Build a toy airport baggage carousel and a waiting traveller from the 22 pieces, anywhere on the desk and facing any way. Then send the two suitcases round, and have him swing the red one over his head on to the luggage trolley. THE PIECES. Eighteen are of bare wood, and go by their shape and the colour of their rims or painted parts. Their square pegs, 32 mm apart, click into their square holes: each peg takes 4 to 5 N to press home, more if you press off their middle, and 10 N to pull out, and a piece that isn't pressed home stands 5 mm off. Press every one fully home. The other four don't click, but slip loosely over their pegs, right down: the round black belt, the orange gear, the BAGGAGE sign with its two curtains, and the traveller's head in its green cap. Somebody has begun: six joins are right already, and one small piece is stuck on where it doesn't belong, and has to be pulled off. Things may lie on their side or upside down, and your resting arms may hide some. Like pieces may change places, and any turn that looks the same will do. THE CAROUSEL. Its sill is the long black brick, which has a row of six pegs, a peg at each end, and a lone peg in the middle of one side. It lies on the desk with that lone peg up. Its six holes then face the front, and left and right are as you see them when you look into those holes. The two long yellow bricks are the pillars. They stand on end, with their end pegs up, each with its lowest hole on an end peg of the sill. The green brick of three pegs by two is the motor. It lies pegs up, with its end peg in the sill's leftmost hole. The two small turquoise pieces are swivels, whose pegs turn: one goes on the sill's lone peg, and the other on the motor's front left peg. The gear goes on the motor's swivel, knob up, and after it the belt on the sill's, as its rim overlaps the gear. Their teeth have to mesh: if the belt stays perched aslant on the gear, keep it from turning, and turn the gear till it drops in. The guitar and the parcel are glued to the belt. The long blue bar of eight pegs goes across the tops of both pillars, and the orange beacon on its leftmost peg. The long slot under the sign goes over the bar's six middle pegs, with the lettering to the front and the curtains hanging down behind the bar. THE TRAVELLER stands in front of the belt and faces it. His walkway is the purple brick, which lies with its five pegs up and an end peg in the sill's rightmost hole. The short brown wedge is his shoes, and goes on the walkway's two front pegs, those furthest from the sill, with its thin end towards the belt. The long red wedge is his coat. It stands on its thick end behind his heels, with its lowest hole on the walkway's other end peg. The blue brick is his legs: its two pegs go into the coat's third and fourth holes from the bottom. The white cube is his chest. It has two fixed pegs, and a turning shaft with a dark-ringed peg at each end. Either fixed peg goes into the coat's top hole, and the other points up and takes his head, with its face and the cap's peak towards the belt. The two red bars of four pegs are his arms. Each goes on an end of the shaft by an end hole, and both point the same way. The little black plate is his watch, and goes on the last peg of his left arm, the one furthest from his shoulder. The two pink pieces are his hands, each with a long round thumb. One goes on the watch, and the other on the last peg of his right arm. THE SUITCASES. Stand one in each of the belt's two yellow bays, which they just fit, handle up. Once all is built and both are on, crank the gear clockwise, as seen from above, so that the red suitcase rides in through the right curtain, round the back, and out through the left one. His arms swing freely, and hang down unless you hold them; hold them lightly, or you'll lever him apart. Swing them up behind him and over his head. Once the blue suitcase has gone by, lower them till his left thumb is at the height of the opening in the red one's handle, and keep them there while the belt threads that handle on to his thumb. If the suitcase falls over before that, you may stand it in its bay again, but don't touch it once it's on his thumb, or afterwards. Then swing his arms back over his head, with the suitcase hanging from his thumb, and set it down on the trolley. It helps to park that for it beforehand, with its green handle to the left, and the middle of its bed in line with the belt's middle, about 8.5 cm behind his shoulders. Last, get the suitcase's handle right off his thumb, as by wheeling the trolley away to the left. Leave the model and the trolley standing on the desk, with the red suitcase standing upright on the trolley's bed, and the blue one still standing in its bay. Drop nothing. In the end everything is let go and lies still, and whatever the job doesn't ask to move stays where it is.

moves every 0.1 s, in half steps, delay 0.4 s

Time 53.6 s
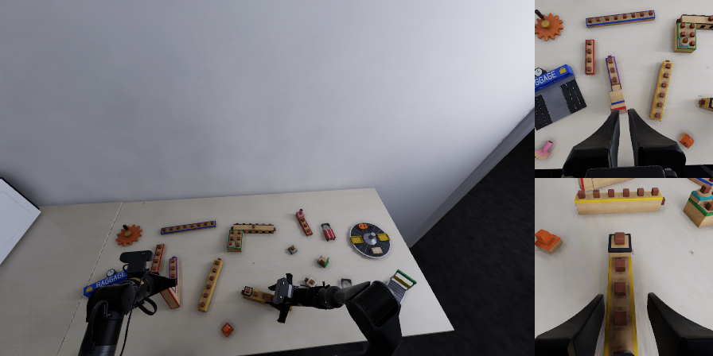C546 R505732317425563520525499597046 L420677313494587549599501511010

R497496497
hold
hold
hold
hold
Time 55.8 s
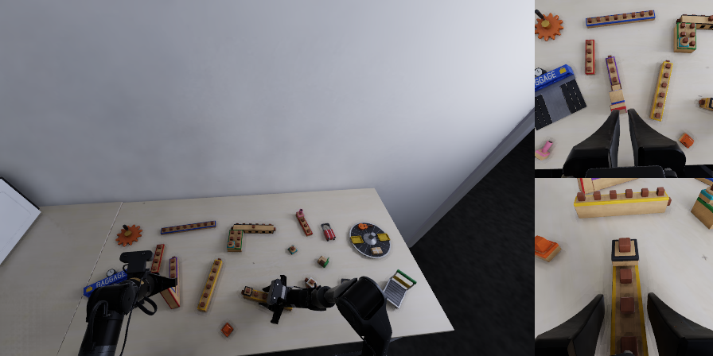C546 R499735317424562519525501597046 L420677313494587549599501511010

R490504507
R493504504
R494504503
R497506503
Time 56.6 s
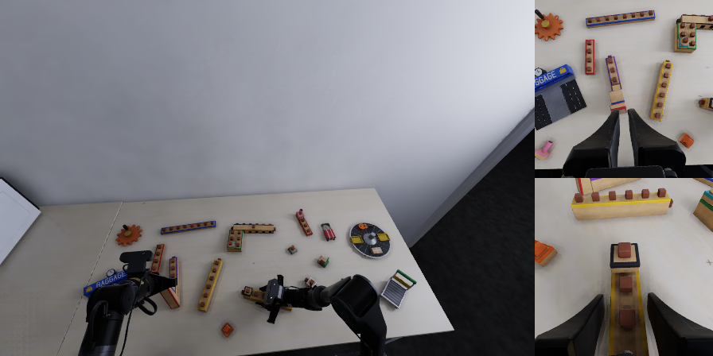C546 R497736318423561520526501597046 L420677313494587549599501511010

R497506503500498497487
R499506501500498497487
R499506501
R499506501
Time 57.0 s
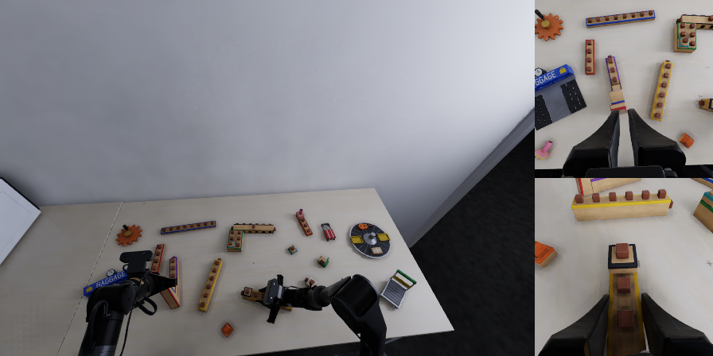C546 R496736318423560520525501597031 L420677313494587549599501511010

R499506501
R499506501
R500506503
R500506503
R500506503
R500506500
R500506500
R500506500
R501506501
R501506501
R501506501
R501506501
R500506500
R501506499
R503506500
R503506500
R501506501
R503506500
R503506500
R501506499
R501506499
R503506500
R503506500
R501502501 L506502503499508501537
R500500500500500500490 L511504509497514503537
L522510515494522503523
L529512519494528503500
L538516522494536503500
L544518527494542503500
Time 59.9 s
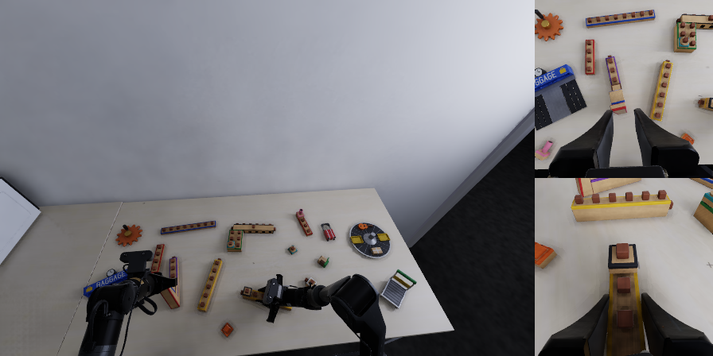C546 R496736318423560520525501597031 L420678313494587548600502508042

L550520530494546503500
L551520531494546503500
L553520530496546501500
L553520527496546501500
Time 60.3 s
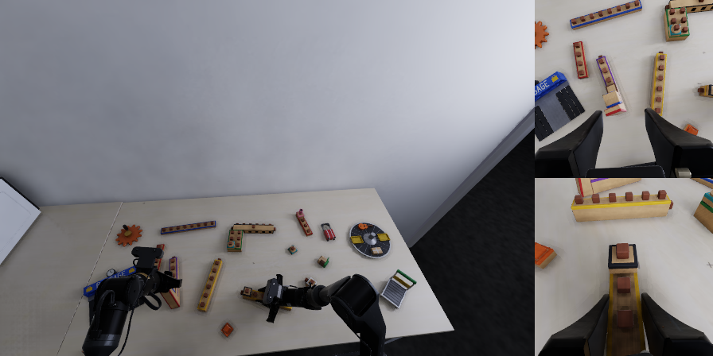C546 R496736318423560520525501597031 L424681316500590544599505490047

L554522526496546501500
L556522524497548500500
L557524523497548500500
L557524520499548499500
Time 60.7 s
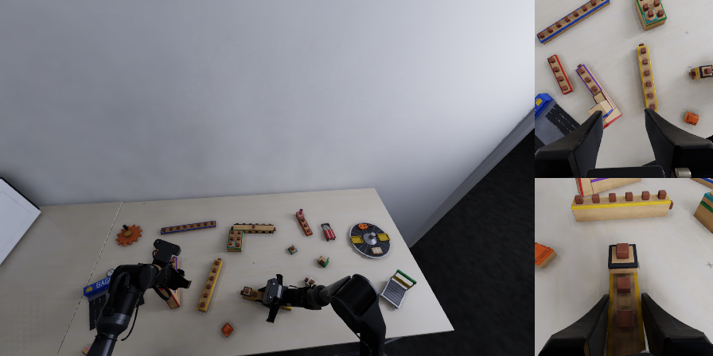C546 R496736318423560520525501597031 L432685320508593537593506465047

L559524519499546499500
L559526516499546499500
L560526515499546499500
L560528512499546499500
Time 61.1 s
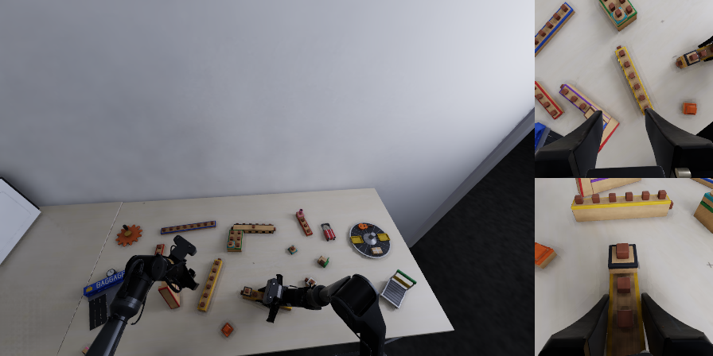C546 R496736318423560520525501597031 L440690323516594530580505441047

L562528510499546496500
L561528509499546496500
L562530507500548494500
L562532505500548494500
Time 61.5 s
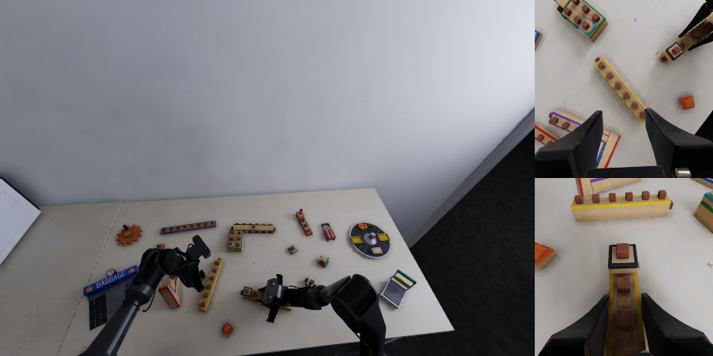C546 R496736318423560520525501597031 L449695325522595522562504422047

L562532502500546494500
L564532500502546493500
L564534498502546493500
L564536495502546493500
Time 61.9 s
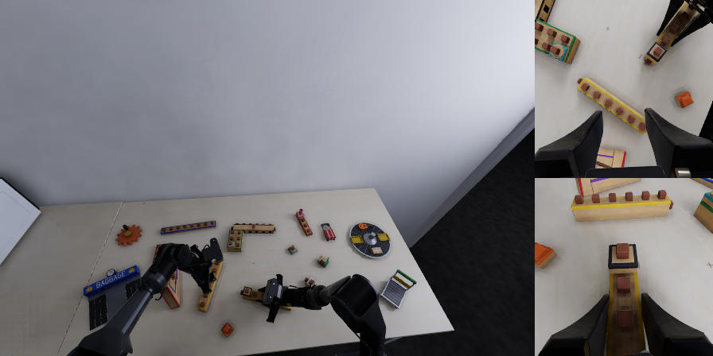C546 R496736318423560520525501597031 L458701326527595513539501408047

L564538492500546492500
L564538492500546492500
L560536490502542490500
L553532489502536490500
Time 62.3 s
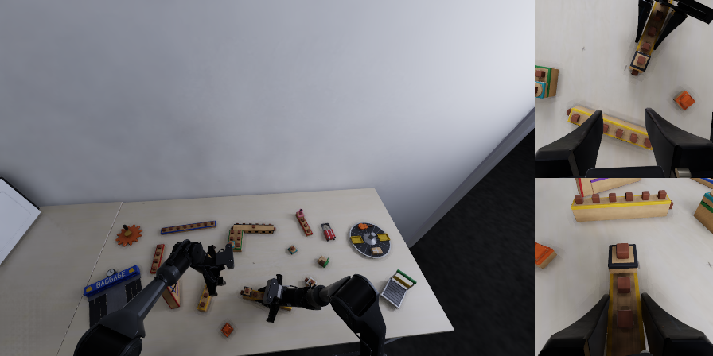C546 R496736318423560520525501597031 L467708325531595504513500401047

L538522491502526493500
L531520492500518494500
L526518495500512494500
L524516496500510494500
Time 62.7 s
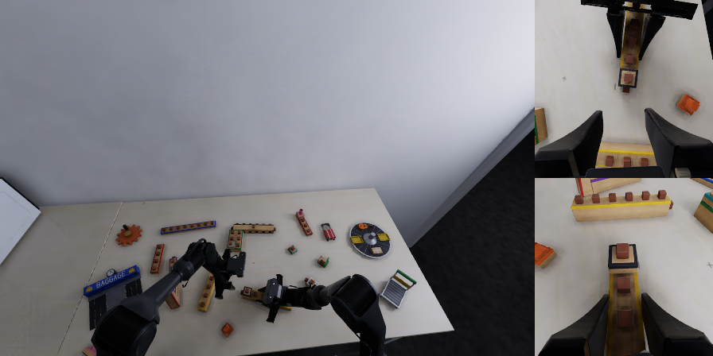C546 R496736318423560520525501597031 L476715323534594495488499401047

L521514496500508494500
L517514495502504496500
L516514496
L511516495
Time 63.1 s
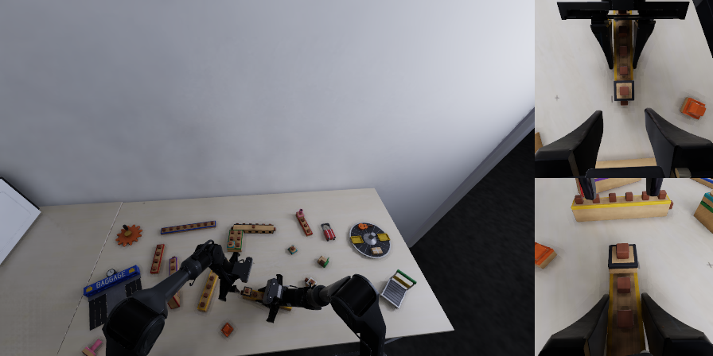C546 R496736318423560520525501597031 L480719322535593491478499402047

L510518490
L507514490
L506510492
L503506492
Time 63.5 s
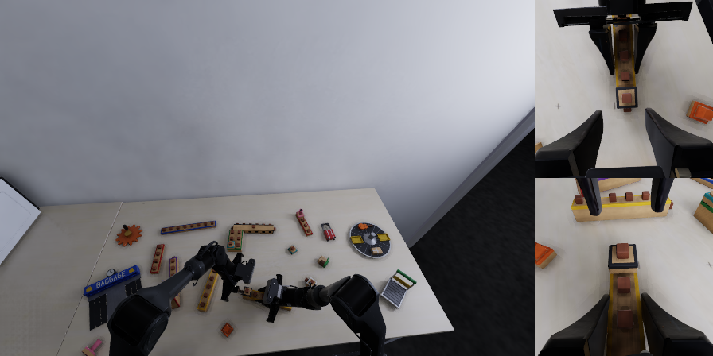C546 R496736318423560520525501597031 L482720323536593492476502403047

L502504493
L502504493
L500504492
L502504493
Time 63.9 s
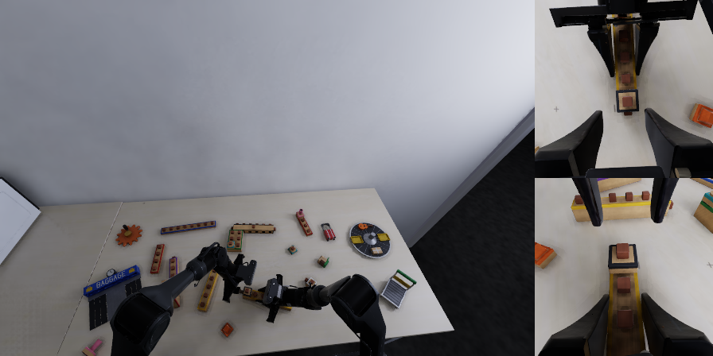C546 R496736318423560520525501597031 L483722323536593493476502403047

L502504493
L502504493
L507518490
L513530490496498496500
L516532491
L514530492
L513524493
L510520493497498497500
L509518495
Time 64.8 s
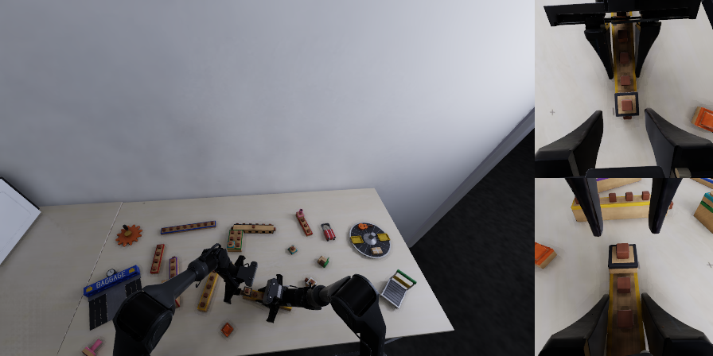C546 R496736318423560520525501597031 L484725322537593492476501403047

L506514495
L506514495
L506516492499498499500
L504514493
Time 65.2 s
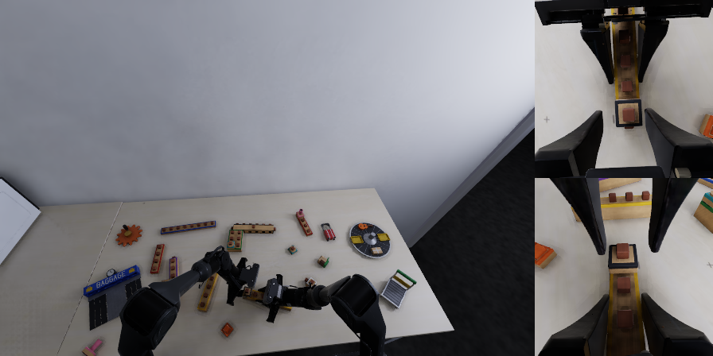C546 R496736318423560520525501597031 L486729322538592492477501403047

L503510494
L503506494
L502504493
L500502494
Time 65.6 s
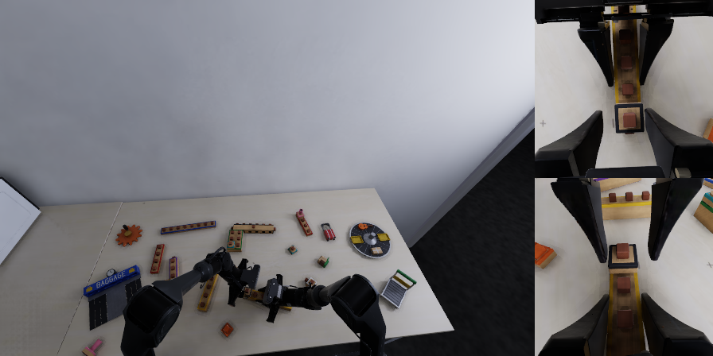C546 R496736318423560520525501597031 L487731322538592492477501403047

L500502494499498499472
L500502494499498499472
L500502497499498499484
L500500500500498497489
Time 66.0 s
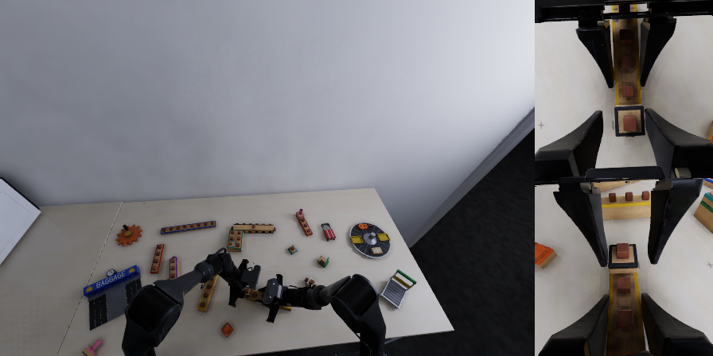C546 R496736318423560520525501597031 L487731322538592492477501403047

L500500500500498497489
L500500500500498497489
hold
hold
